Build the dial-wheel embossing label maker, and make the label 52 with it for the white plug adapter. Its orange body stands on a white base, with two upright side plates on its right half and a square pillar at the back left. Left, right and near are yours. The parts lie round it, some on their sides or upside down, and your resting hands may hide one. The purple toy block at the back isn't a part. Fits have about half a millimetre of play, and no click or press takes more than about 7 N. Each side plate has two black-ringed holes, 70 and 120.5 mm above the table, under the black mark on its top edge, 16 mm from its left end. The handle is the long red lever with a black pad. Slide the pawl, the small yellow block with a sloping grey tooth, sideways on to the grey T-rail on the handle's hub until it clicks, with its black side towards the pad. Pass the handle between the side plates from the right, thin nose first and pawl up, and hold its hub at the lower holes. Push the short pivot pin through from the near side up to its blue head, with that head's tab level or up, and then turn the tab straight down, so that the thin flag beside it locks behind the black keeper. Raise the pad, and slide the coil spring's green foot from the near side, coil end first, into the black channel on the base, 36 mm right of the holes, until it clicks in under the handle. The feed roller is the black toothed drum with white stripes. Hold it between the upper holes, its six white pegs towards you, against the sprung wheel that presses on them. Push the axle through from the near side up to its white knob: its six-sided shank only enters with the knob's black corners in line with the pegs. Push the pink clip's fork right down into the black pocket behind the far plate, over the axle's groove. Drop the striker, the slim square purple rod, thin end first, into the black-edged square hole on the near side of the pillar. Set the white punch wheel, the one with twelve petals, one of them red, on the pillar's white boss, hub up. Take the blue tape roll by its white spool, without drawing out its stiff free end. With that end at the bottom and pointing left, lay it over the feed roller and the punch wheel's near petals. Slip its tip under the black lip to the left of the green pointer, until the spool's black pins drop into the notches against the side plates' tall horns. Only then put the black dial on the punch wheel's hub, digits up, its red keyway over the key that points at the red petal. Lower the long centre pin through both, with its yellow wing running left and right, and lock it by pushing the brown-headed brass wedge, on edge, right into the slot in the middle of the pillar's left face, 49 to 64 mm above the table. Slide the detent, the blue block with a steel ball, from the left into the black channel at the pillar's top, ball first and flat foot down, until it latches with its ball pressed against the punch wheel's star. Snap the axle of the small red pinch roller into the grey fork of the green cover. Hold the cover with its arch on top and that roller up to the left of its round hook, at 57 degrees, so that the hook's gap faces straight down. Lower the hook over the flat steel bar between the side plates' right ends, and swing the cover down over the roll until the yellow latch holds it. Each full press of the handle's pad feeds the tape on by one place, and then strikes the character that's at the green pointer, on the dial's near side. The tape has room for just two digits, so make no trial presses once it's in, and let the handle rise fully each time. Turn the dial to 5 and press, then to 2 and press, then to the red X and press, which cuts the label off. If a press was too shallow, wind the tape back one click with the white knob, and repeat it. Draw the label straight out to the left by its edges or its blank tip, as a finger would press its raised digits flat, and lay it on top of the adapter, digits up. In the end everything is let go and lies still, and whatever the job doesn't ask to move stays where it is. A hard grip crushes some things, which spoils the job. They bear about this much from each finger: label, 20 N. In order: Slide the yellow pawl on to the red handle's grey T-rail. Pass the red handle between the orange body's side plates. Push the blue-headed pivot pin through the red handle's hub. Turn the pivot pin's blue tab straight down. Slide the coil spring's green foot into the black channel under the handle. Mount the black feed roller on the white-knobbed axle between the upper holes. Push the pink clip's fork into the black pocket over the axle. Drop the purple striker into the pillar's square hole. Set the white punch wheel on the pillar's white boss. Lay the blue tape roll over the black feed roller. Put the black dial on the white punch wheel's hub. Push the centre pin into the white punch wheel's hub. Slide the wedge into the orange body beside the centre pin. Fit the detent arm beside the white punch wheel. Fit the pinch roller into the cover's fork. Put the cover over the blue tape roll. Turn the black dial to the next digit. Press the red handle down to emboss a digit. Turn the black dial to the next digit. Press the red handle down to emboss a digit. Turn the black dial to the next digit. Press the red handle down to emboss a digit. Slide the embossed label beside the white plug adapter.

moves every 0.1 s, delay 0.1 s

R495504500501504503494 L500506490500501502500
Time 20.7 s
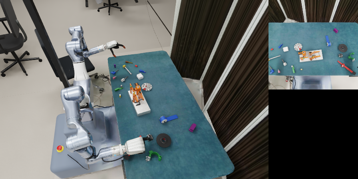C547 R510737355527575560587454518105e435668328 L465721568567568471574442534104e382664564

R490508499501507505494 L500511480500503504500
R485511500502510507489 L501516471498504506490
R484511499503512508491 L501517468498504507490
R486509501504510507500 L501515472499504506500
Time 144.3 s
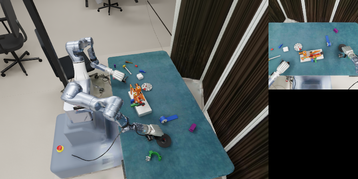C547 R528765382468592524591523535056e473654359 L470779533528590532579497439044e400687560

hold
hold
hold
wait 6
L500500500500500500464
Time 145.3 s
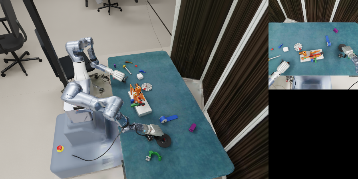C547 R528765382468592524591523535056e473654359 L470779533528590532579497439039e400687560

L500500500500500500464
L500500500500500500475
L500500500500500500475
L500500500500500500475
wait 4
L500487497
L500473495
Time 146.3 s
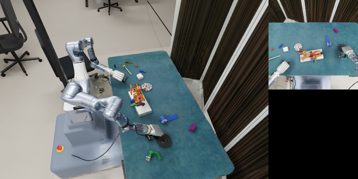C547 R528765382468592524591523535056e473654359 L470778532528590532579497439030e400686560

L501475484497502501490
L499485474495503502490
L499489469495504502490
L500490469495503502490
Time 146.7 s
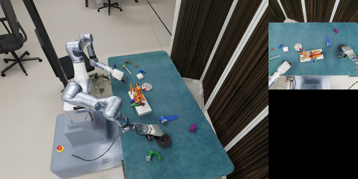C547 R528765382468592524591523535056e473654359 L469770522527593526577496436030e400680562

L500490467495503502490
L500491465494504502490
L500495479496502501490
L500495480497502501490
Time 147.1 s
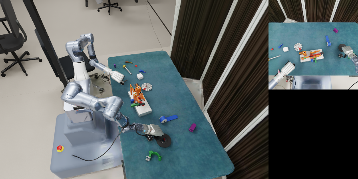C547 R528765382468592524591523535056e473654359 L469766510526595518574493433030e402680562

L500493471495503502490
L500490463494504502490
L500494479497502501490
L500495479496502500490
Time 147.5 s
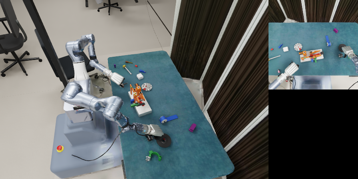C547 R528765382468592524591523535056e473654359 L469764500524596512572491431030e404681561

L500493472496504500490
L500490463495505499490
L501494479497502500490
L501495478497503498490
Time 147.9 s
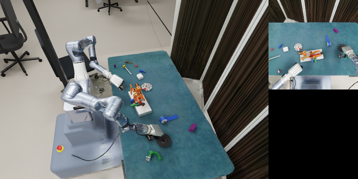C547 R528765382468592524591523535056e473654359 L468761488525597505568487428030e406685559

L502493471498505496490
L501490463497506495490
L500494478498503497490
L502494479499504494490
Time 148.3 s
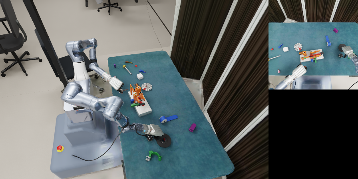C547 R528765382468592524591523535056e473654359 L469758478530596502563482424030e408690557

L503493471500507490490
L502492467500507490490
L504491468501507488490
L505492469501507487490
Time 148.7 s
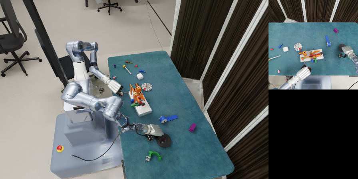C547 R528765382468592524591523535056e473654359 L470755466544590499552474418030e410697552

L503494476501506490490
L502494481501505491490
L503494483501504491490
L502495484500504493490
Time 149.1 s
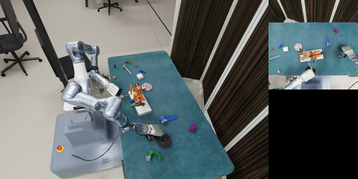C547 R528765382468592524591523535056e473654359 L471753457555583497541470414030e413702547

L502496487500503494490
L501497491501502495490
L503498495500502497490
L506500498
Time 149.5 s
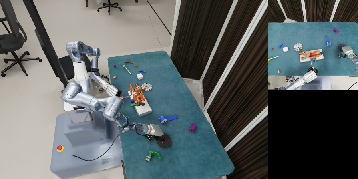C547 R528765382468592524591523535057e473654359 L472753453560580495536468413030e415704545

L508500500500501498490
L508500500
L508500499501500498490
L506499499
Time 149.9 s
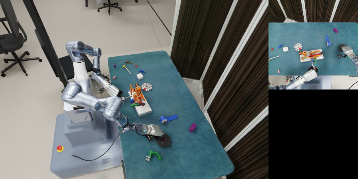C547 R528765382468592524591523535057e473654359 L474753453561579495535467412030e416703544

L502500499
hold
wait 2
R499509502
R497516503
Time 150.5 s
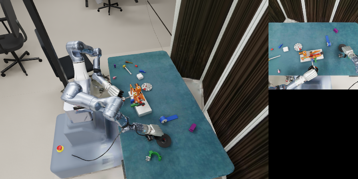C547 R528766382468592524591522535057e473655360 L475753453562579496535468412030e417704544

R496515502
R497513500
R499511500
R497511501
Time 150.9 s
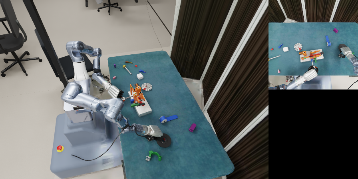C547 R527771383468592524591523535057e474659360 L475753453562579496535468412030e417704544

R498509500
R498508499
R498508500
R498508500
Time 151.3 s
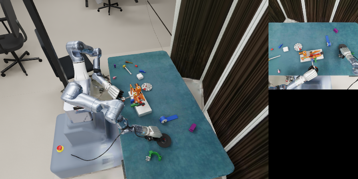C547 R527774383468592524591523535057e474662361 L475753453562579496535468412030e417704544

R498508500
R499506500
R499503500500499501489
R499501499500499501489
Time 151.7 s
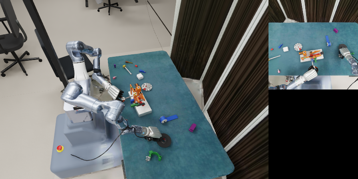C547 R526776384467592524590523536056e474664361 L475753453562579496535468412030e417704544

R499501498
hold
hold
hold
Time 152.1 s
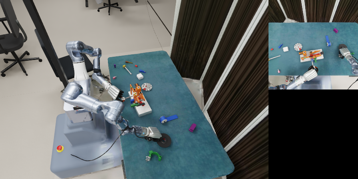C547 R526776383467591523590524536051e474664361 L475753453562579496535468412030e417704544

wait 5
R500500500500500500460
R500500500500500500460
R500500500500500500464
R500500500500500500464
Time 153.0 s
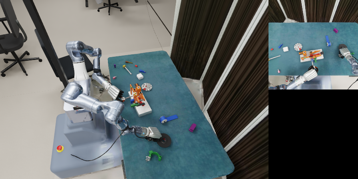C547 R526776383467591523590524536040e474664360 L475753453562579496535468412030e417704544

R500500500500500500464
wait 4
R500486501
R500472503
R500460513504493500490
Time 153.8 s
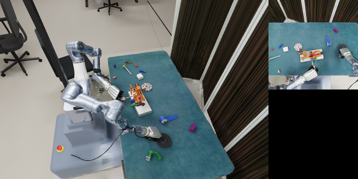C547 R526771384467591524590524536040e473659359 L475753453562579496535468412031e417704544

R497457521507487501490
R497456523508484501490
R497457524508484502490
R497458524506483501490
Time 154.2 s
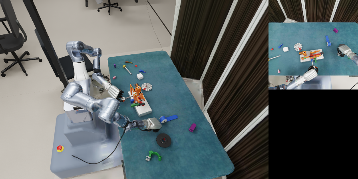C547 R523754395457586529580521556040e469648354 L475753453562579496535468412031e417704544

R498458524505482499490
R497462528504480499490
R496465531503479499490
R494473530500481498490
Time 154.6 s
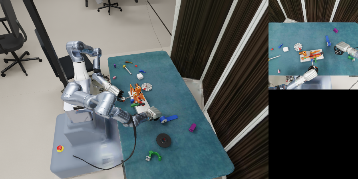C547 R521738407449583524563516576040e468639357 L475753453562579496535468412031e417704544

R494479529498482497490
R494486522498487499490
R494489524496487498490
R491491529494485497490
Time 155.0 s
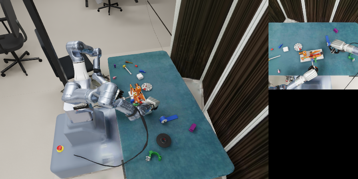C547 R519732416448584512548517586040e470635364 L475753453562579496535468412031e417704544

R494493523497489498490
R493497521495489498490
R491498526492486497490
R487495537492482496490
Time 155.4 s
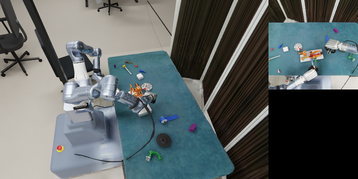C547 R516729428450587494530523592040e471631374 L475753453562579496535468412031e417704544

R488496535491482496490
R489496534491482496490
R489496535492482496490
R489499534493482497490
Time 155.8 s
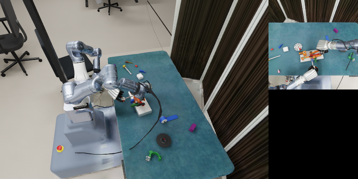C547 R511727442459587473509533594040e472629388 L475753453562579496535468412031e417704544

R489501534493481497490
R490505533494481497490
R490507534496480498490
R491509531497481499490
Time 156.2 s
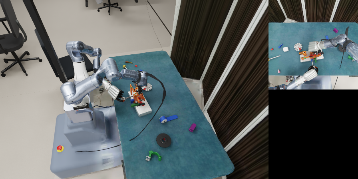C547 R508728456472586457485540590040e472633402 L475753453562579496535468412031e417704544

R493509528498483499490
R495507518498489500490
R496511511499493500490
R498514507499495499490
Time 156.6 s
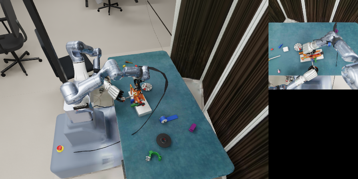C547 R506731465481585451471542586040e473641411 L475753453562579496535468412030e417704544

R497515505499496500490
R498512504499497500490
R498507501
R498506500
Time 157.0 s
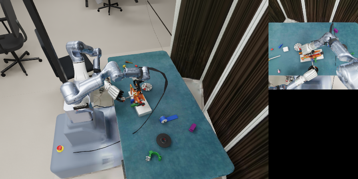C547 R505736466483585450468543584040e473645413 L475753453562579496535468412030e417704544

R499507499
R499509499
R500509500
R500508501
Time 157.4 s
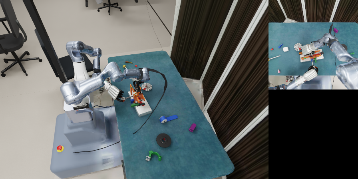C547 R505738466483585449467544584040e474647413 L475753453562579496535468412030e417704544

R499506500
R499503500
hold
hold
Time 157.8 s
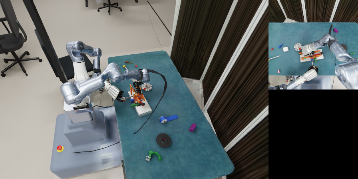C547 R505740466483585450468544584040e474648413 L475753453562579496535468412030e417704544

hold
R499504500500501501490
R499506500500502501490
R499507499500503500490
R499507499
R499506499
